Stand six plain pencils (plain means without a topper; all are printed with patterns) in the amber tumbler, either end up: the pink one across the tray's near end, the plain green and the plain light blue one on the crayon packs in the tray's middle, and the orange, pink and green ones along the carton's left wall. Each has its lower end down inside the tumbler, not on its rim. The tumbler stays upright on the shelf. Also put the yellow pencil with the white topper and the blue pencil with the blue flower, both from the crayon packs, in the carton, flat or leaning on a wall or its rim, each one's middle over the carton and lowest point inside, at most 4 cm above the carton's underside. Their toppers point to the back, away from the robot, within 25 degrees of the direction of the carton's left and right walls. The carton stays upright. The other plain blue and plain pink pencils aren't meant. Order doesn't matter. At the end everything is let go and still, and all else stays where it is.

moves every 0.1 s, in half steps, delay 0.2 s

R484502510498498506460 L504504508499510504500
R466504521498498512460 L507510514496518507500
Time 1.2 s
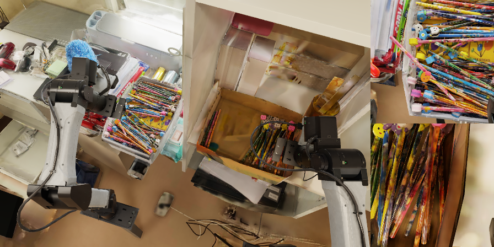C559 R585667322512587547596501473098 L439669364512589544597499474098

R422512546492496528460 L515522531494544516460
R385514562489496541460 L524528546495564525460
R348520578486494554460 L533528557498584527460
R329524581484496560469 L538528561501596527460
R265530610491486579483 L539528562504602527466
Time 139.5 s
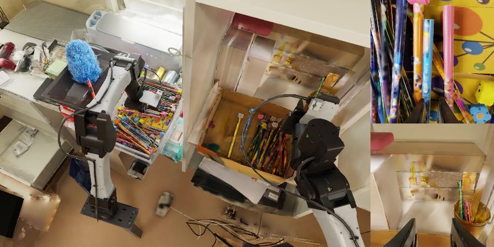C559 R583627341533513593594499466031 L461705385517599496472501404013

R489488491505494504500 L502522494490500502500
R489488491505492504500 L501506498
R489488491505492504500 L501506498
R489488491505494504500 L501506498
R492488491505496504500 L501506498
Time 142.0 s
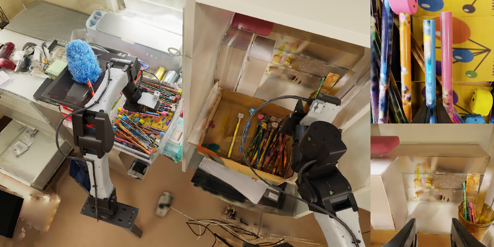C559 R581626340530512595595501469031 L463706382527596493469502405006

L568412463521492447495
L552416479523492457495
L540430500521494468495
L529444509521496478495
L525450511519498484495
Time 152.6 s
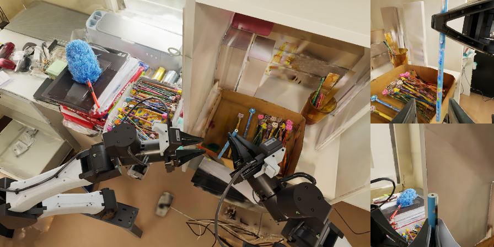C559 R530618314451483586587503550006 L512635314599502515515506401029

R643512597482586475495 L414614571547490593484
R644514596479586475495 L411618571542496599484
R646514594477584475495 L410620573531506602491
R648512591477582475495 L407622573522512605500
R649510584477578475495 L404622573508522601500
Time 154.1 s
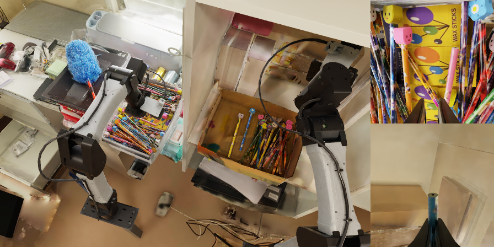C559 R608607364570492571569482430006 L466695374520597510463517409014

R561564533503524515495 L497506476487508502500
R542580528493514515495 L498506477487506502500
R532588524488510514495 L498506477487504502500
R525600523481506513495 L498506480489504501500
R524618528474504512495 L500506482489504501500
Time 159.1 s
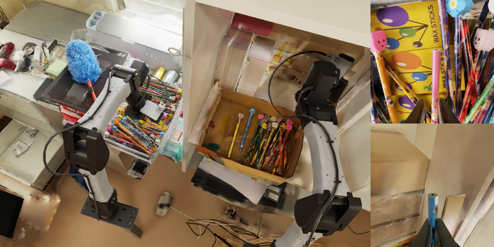C559 R626640377580514558560480422006 L465698372518598501457509410014

hold
R498510496 L501514498495500503504
R498524493498498499495 L505526497490502505500
R498530490495498496495 L508536496488502505500
R497514482496498492495 L510544498485504506500
R498478477501496490495 L508548499484504507500
R499456476505496488495 L511544499485504506500
R499448476505496488495 L511536496488504505500
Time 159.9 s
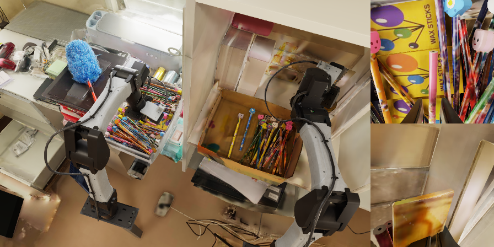C559 R627652378580519556559473424006 L465701371517599498457505410017

R501454477502496488495 L510530498490504505500
R501460480501496490495 L507526498492502504500
R503464481501496493495 L507524498492502504500
R500464482504498495495 L506522500492502504500
R499466483504498495495 L507522501493502502500
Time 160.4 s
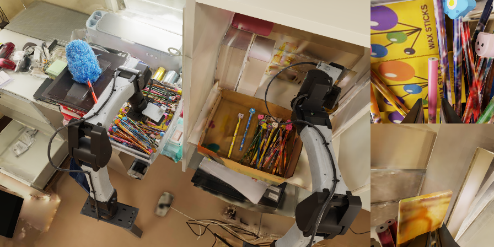C559 R627650376581517557559470425006 L466703371516599494456502410017

R496466483504496495495 L507520501493502502500
R496464483504496495495 L507520501495502503500
R497466485505496497495 L507520501495502503500
R496466483505498497495 L507520501495502503500
R497466485505498497495 L507520501495502503500
R497464485505498497495 L507520501495502503500
R497466485505496497495 L504518501495502503500
R496466483505496497495 L502512501
R496464483505498497495 L500504503
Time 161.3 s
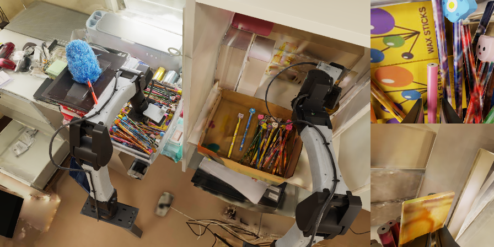C559 R627650376581517557559469425006 L466705370515599492455500411017

R497466485505498497495
R497466485505498497495
R496464483505498497495
R497466485505498497495
R497464485505498497495
R497466485505498497514 L500502503500500500483
R497466485505498497508 L500502503500500500483
R496466483505496497505 L499504502499500502494
R496466483505496497500 L499502502500500500494
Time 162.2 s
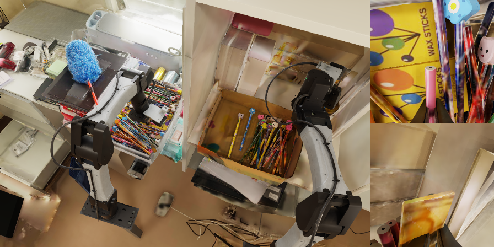C559 R627650376581517557559469425011 L467706371515599491455499411006

R496466483505496497500 L499502502500500500494
R494466485505496497500
R494466485505496497500
R496470489505498497500
R496478492505498497500
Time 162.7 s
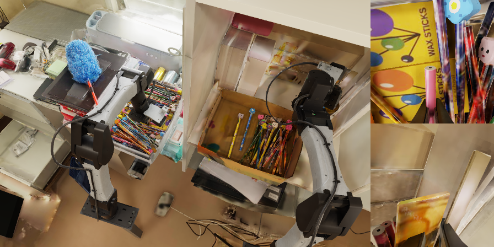C559 R627649376581516557559469425013 L467706371514599491455498411006

R489476488503498500500 L502492510504496498494
R482470485 L506480518507492498494
R461452469500498503500 L509480526507486498494
R444432455499500507500 L513482532507480498494
R417412440507490511500 L512486529506476500494
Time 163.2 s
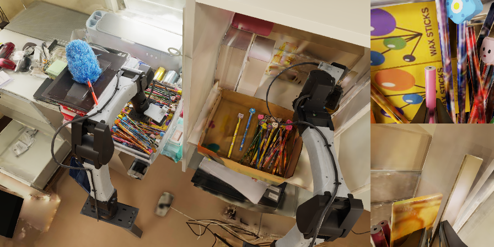C559 R627648375581517557559468426013 L467705371515599491456499410006

R402406427512482513500 L511486527504474498494
R391420413518468515516 L509486526506476500494
R381430412523458519516 L508486525506480500494
R376452411524446521509 L504488519506486500494
R372466416525440523500 L503486515507492498494
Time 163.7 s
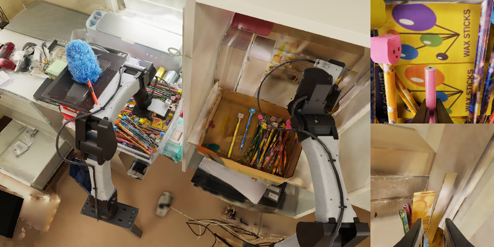C559 R610634364573518566568475431024 L469705376515599493468499405006

R378480418523438522500 L502486510507494498514
R381480423523438522500 L501486508507496498507
R406486441519450518500 L501486508507498498505
R427488459516460516500 L502486510507498498500
R455494485509474511500 L501476508510498498500
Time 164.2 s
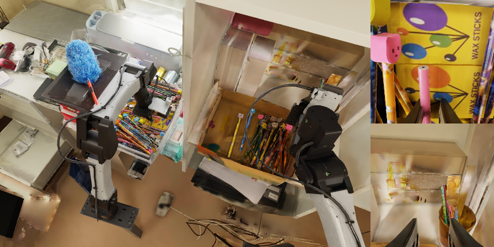C559 R589627344544514589590494457029 L469706377515599493472498404014

R469502500505484507500 L501468508513498498500
R479500506503490505500 L498442506518498494500
R482498506503492503500 L493414502525498492500
R483498504503492503500 L482386487527498489500
R485496503503494503500 L468364470527498489500
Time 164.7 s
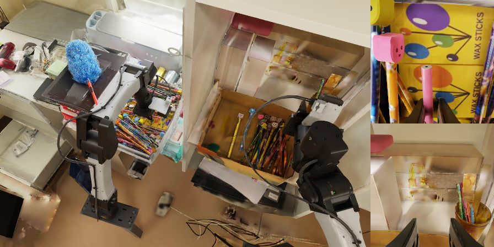C559 R583626340533512593594499466029 L469705377516599495472500404013

R486496504503494503500 L467378464523500491500
R486496504503494503500 L469404466516500493500
R486496504503494503500 L479444475510500495500
R486496504503494503500 L489466483505500497500
R486496504503494503500 L492472491507500495500
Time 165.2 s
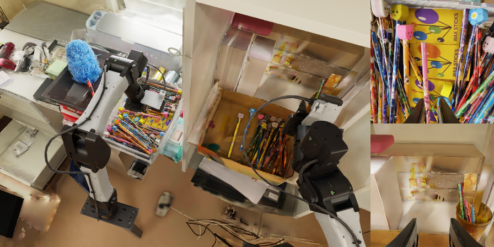C559 R583626340533512594594499467029 L466688374520598507473512405013

R487496502503494503500 L495470493508500496500
R489496504 L495470496510500495500
R490496502 L495470496510500495500
R490496502 L495470496510500495500
R490496502 L495470496510500495500
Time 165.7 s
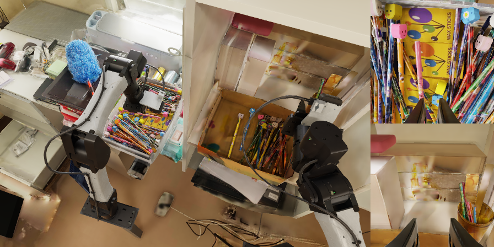C559 R583626340532512594595500468029 L465687373519598505472510404013

R490496502 L495470496510500495500
R493496502 L494470498510500495500
R490496502 L494470498510500495500
R490496502 L497472497510500495500
R493496502 L497474497510500495500
R493496502 L498474496510500495500
R493496502 L497476497510500495500
R493496502 L498476499507500495500
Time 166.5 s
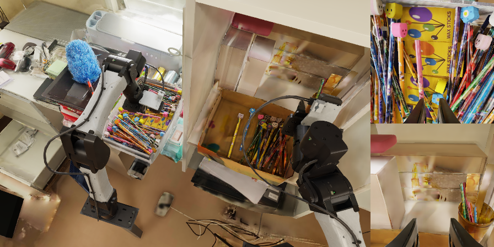C559 R582626340532512594595500468029 L465687373519598506472511405013

R493496502 L498478499507500495500
R493498502 L498480499507500495500
R494498500 L498480499507500495500
R494500500 L498480499507500495500
L498482499507500495500
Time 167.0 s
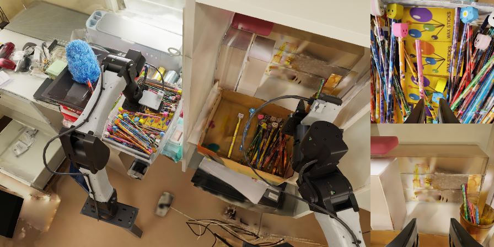C559 R582626340531511594595501469029 L465686373520598506472512405013

L498482499507500495500
L498480499507500495500
L498480499507500495500
L498482499507500495500
L498482499507498495500
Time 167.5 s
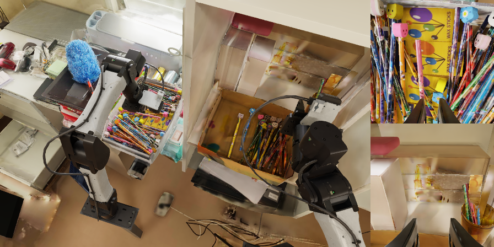C559 R581626340530511595595501470029 L465686373520598506472512405013

L498480499507498495500
L498480499507500495500
L498482499507500495500
L498482499507500495500
L498480499507498495500
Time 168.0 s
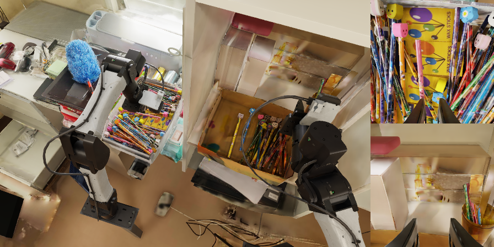C559 R581626340530511595595501470029 L465686373520598506472512405013

L498482499507498495500
L498482499507498495500
L498480499507500495500
L498482499507500495500
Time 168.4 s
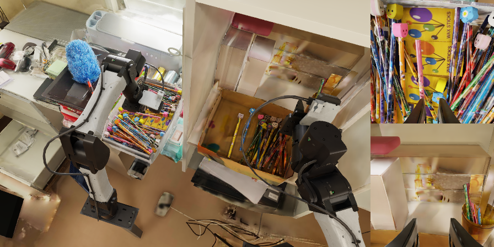C559 R581626340530511595595501470029 L465686373520598506472512405013

L498482499507500495500
L498480499507498495500
L498482499507498495500
done
